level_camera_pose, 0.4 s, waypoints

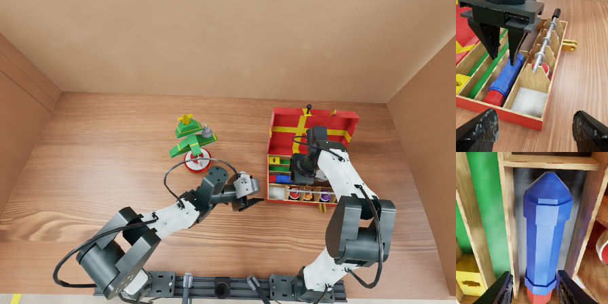R 233 797 306, -19 98 10, -7 9 -99, 34. L 94 730 222, 91 38 17, 19 0 -98, 49. Camera 862, 0 89 45, 100 1 0
R558699326481598510493509401034 L524682305591538517519500402049

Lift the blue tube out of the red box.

R560701326483598509493507401035
